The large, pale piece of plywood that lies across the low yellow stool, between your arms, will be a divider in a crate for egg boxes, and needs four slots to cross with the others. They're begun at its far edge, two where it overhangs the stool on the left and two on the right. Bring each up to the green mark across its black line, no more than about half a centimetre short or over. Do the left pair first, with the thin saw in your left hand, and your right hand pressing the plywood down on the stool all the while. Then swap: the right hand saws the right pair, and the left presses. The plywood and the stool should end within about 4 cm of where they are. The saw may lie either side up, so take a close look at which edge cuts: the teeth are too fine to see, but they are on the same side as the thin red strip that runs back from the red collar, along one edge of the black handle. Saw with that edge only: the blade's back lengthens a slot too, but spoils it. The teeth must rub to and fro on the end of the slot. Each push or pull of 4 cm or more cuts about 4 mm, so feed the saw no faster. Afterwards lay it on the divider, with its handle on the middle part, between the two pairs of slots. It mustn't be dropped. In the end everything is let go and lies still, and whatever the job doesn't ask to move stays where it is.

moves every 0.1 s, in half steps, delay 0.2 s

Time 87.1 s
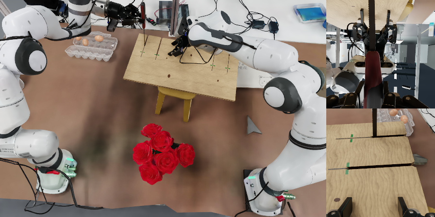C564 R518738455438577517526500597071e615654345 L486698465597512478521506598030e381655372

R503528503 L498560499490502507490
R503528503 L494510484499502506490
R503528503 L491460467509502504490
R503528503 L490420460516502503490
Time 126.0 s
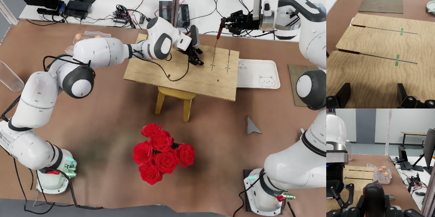C564 R580701467406528522520491598032e640644338 L562737440573568501501501400071e424674366

R499486478 L505528502
R500488480 L505528502
R500490485 L505528502
R501494494 L505528502
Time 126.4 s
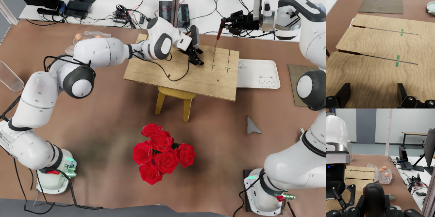C564 R580700466406528522520492598032e640643337 L563737440573568501501501400071e424674366

L504528502
R501500507 L504528502
R500502509 L504528502
R500502509 L504528502
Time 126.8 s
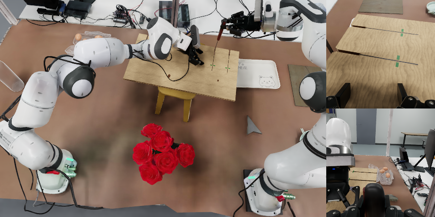C564 R580699464406527522520491598032e641642335 L563737440573568501501501400071e424674366

R498502508 L504528502
R498502508 L504528502
R498502508 L504528502
R498502508 L504528502
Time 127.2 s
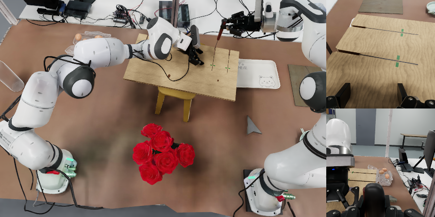C564 R580699464406526523521491597032e641642335 L563737440573568501501501400071e424674366

R498502508 L504528502
R498492499 L504528502
R497480492503500497490 L504528502
R496470485 L504528502
R495462478508500497490 L504528502
R496456470508500497490 L504528502
R495456463508500497490 L504528502
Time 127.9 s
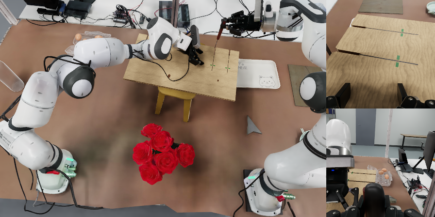C564 R580697464406526523521489597032e640641334 L563737440573568501501501400071e424674366

R495460458506502496490 L504528502
R494462455506502496490 L504528502
R493464457505502498490 L504528502
R493464457 L504528502
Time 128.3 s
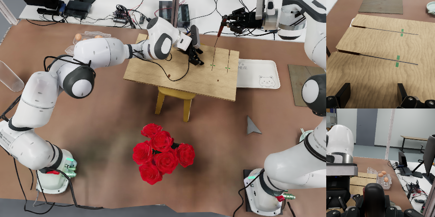C564 R579691461406526523520485597032e640639330 L563737440573568501501501400071e424674366

R492466459503502497490 L504528502
R493466462 L504528502
R496474470 L504528502
R498482475 L504528502
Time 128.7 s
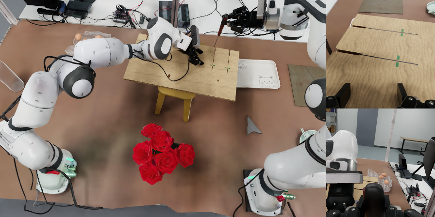C564 R577686457406526524520483596032e639636326 L563737440573568501501501400071e424674366

R498492479 L504528502
R499496484 L504528502
R500498487 L504528502
R500496487 L504528502
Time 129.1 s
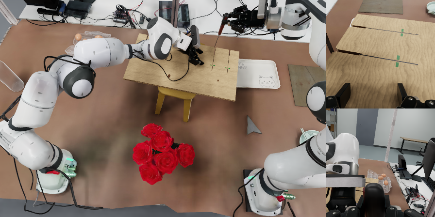C564 R577684456407526525520482596032e639635323 L563737440573568501501501400071e424674366

R498494490 L504528502
R499496493 L504528502
R499496497 L504528502
L504528502
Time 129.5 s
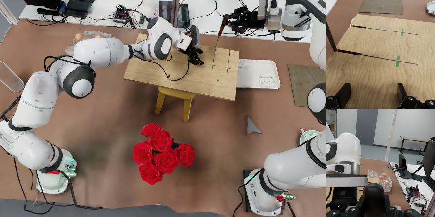C564 R577684454407527525520482596032e639634322 L563737440573568501501501400071e424674366

R503500503 L504528502
R502500505 L504528502
R502500505 L504528502
R500500504 L504528502
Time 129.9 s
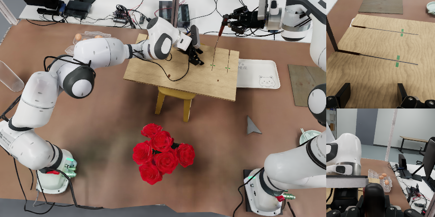C564 R577684453407527525521482596031e638634321 L563737440573568501501501400071e424674366

L504528502
L504528502
L504528502
L504528502
R502484492490500502490 L504528502
R503470479482500505490 L504528502
R503456470480498504490 L504528502
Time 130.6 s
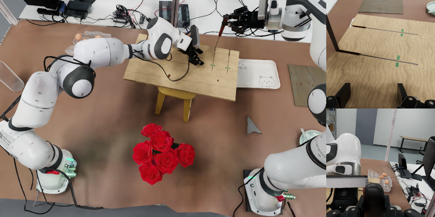C564 R577684453407527525521484596031e638634320 L563737440573568501501501400071e424674366

R500448462483496503490 L504528502
R501460465487496500490 L504528502
R500476471489496499490 L504528502
R503522488487494499490 L504528502
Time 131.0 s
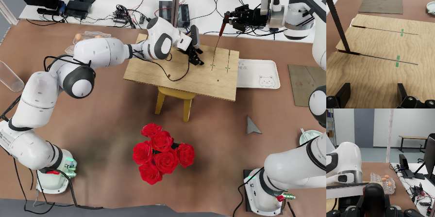C564 R577677451406525524523493597031e638633319 L563737440573568501501501400071e424674366

R506562501487494499490 L504528502
R507566503487492499490 L504528502
R507586510486492498490 L504528502
R507592514485492500490 L504528502
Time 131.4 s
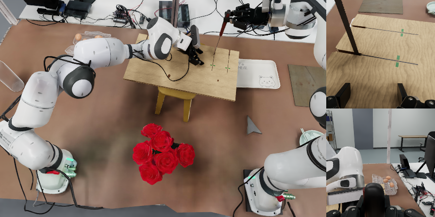C564 R577679452406525524524499597031e638633319 L563737440573568501501501400071e424674366

R507572510487492499490 L504528502
R505576509487492500490 L504528502
R507580510486492502490 L504528502
R506562507488492501490 L504528502
